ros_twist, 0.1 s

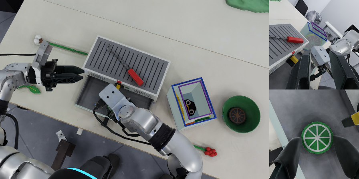R 255 99 35, 19 52 -83, 94 -33 0, 45. L 265 197 191, 45 -89 -5, -69 -38 62, 25. Camera 135 -28 827, 24 11 -96, 44 -90 0

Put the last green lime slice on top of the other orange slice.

right_twist: {linear: {x: -0.008, y: -0.057, z: 0.079}, angular: {x: 0.07, y: -0.56, z: 0.48}}
right_gripper: {position: 0.038}
left_twist: {linear: {x: 0.000, y: 0.000, z: 0.000}, angular: {x: 0.00, y: 0.00, z: 0.00}}
left_gripper: {position: 0.026}
